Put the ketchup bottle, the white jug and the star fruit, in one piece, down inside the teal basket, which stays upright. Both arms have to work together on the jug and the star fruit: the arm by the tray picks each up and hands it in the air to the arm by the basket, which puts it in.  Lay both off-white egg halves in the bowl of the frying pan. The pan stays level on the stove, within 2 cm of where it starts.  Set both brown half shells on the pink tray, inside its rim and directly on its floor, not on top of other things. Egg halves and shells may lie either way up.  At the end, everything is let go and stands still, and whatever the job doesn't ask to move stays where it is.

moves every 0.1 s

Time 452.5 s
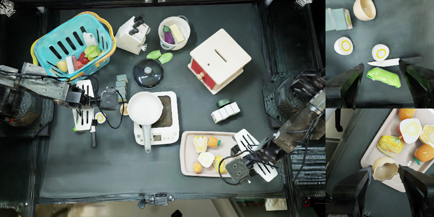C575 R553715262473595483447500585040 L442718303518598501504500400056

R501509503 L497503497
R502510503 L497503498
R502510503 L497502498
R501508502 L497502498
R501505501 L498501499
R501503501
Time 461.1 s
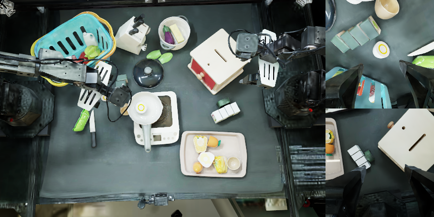C575 R554685326458590507514499599061 L447718321506599511455512411059

L498503499
L499502500
hold
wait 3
L500507500
L499515500
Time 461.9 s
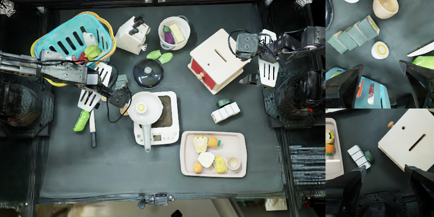C575 R554685326458590507514499599061 L446720321505599511455512411059

L500521501
L501522502
L501523503
L501523503
L501521503
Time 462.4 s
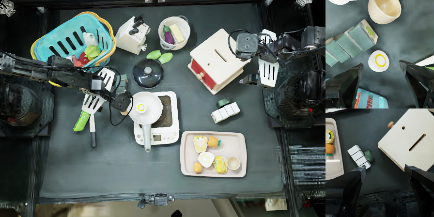C575 R554685326458590507514499599061 L447730321505599511454512412059

L501518504
L501513504
L500509504
L500505504
L500502504
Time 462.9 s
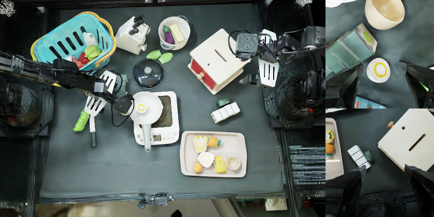C575 R554685326458590507514499599061 L447735321505599511454512412059

L499500504500498500460
L499499504500498500460
L499499503500499500460
L499499503500499500466
L499499502500499500466
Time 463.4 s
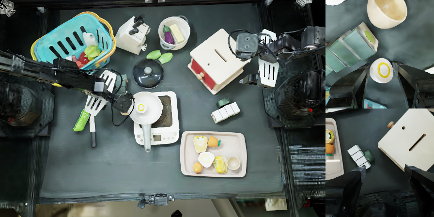C575 R554685326458590507514499599061 L447735321505599511455512412036

L499499501500499500466
hold
hold
L500489499
L501479498
L510463494500498499490
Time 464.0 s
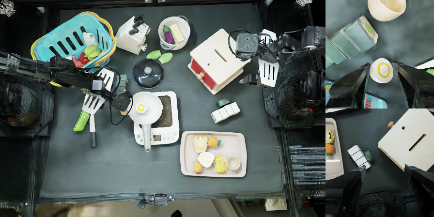C575 R554685326458590507514499599061 L445731322503599511457511411036

L521450490501497498490
L537446485503494497490
L548448481504492496490
L557458478505490496490
L563467477506490497490
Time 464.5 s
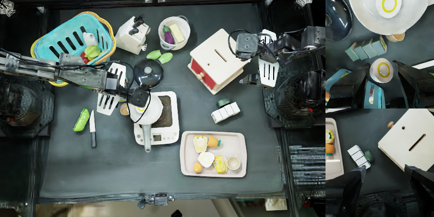C575 R554685326458590507514499599061 L462712317503599517471517406036

L564479477505491497490
L562486477505492497490
L554491480504493497490
L547493482504495497490
L536493486503496497490
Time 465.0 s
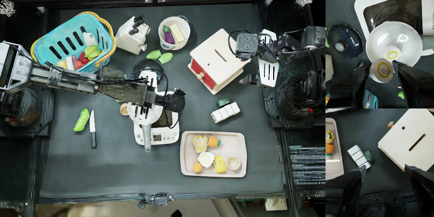C575 R554685326458590507514499599061 L484709311501597524483524404036

L527493488502498497490
L517493491
L511493493
L507494494
L506493494
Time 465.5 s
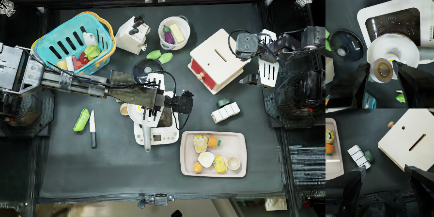C575 R554685326458590507514499599061 L488709310501597525485525404036

L506493494
L506493494
L504495496
L503497497
L502498499
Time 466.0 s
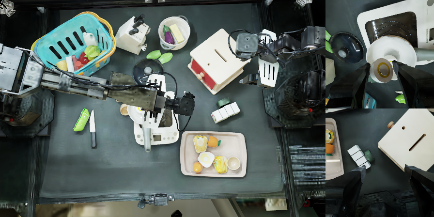C575 R554685326458590507514499599061 L490707309503597525485525404036

hold
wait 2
L501505499496500495490
L502510498493500490490
L501518498492500490490
L500523501493499492490
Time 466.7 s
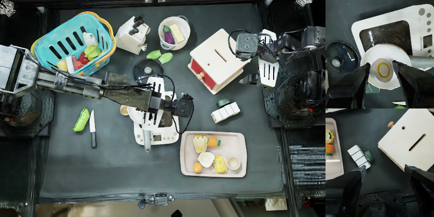C575 R554685326458590507514499599061 L491712307513597519486521403036

L498526504496499495490
L497525505498499498490
L496519505
L496517506
L495514507500499502514
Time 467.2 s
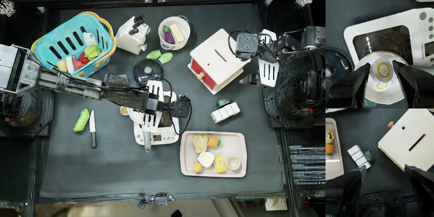C575 R554685326458590507514499599061 L492719306518597516487519403036

L495510507500498502510
L495507507500498502507
L495507506
L493496504
L491486503
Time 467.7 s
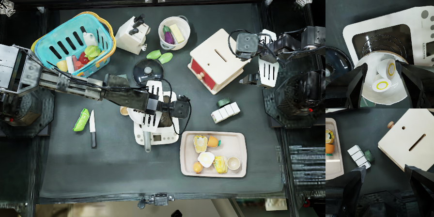C575 R554685326458590507514499599061 L491719307516597517487519403045

L485469501499501499500
L481454499498503495500
L465463502497510489513
L451480505496516484513
L443501506496518483508
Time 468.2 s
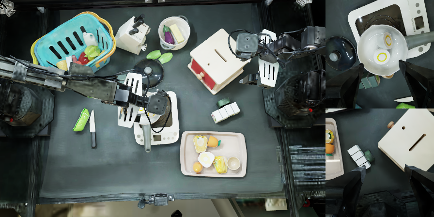C575 R554685326458590507514499599061 L478706307531594511477518404057

L440515507497517485500
L449525508499513489500
L459529507500510493500
L472526505500507496500
L480522504500505498500
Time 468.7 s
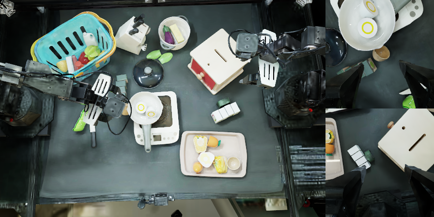C575 R554685326458590507514499599061 L460714308546589503463522410058

L488515504
L493509503
L496505502
L496505502
L496505502
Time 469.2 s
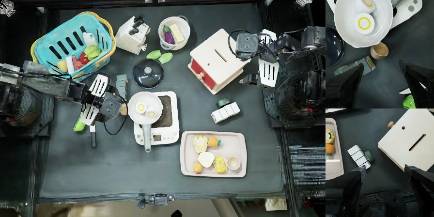C575 R554685326458590507514499599061 L459716308547588502462522410058

L496506502
L497504501
L498503501
L499502501
hold
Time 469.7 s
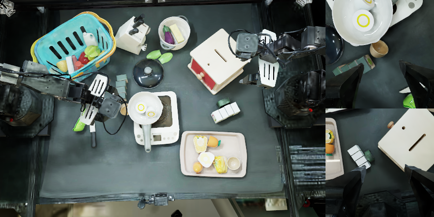C575 R554685326458590507514499599061 L458717308547588502462522410058

hold
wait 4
L498503500500502496500
L496504501499504491500
L497507502499506489500
L499508502499505489500
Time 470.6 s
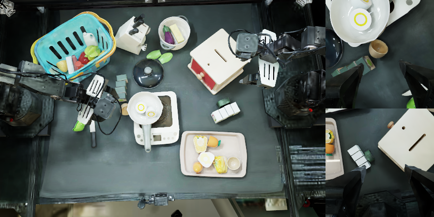C575 R554685326458590507514499599061 L457719309554584499459526413058

L505513500498502493500
L510518499499500497500
L513521499
L513522498
L515517498
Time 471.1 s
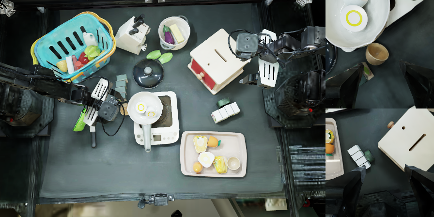C575 R554685326458590507514499599061 L460729309556583498458526413058

L517513498
L514508499
L512505500
L508501500
L506499500
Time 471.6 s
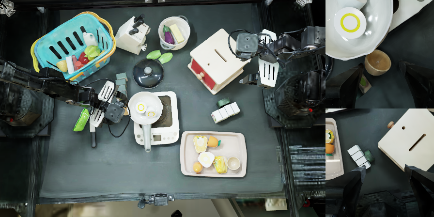C575 R554685326458590507514499599061 L464733309557582498458527413058

L504498499
L504498499
L503498499
L503498498
L503498498
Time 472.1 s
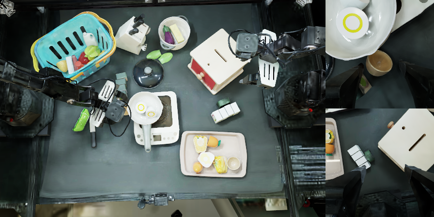C575 R554685326458590507514499599061 L464733309557582498460526412058

L503498498
L502499498
hold
hold
hold
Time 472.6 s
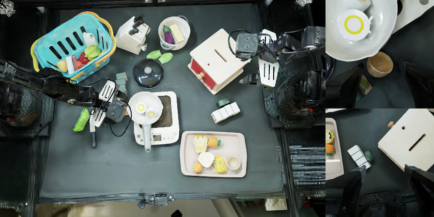C575 R554685326458590507514499599061 L465732309558582498460527412058

hold
hold
hold
L500500500500500500460
L500500500500500500460
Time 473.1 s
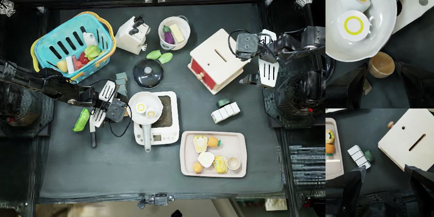C575 R554685326458590507514499599061 L465732309558582498460527412043

L500500500500500500460
L500500500500500500460
L500500500500500500460
L500500500500500500460
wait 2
L494491499
L488482499
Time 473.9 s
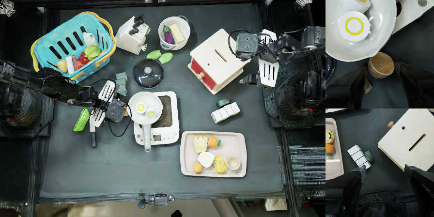C575 R554685326458590507514499599061 L465730309558581498459527413041

L477469497499501500490
L476475499501499501490
L469469500
L475461503503502501490
L484452506
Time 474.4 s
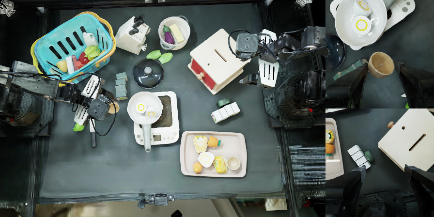C575 R554685326458590507514499599061 L456714307559581498458528413041

L511452511499500501490
L536450517497499499490
L555458514496499499490
L564467507495499499490
L570480494496500499490
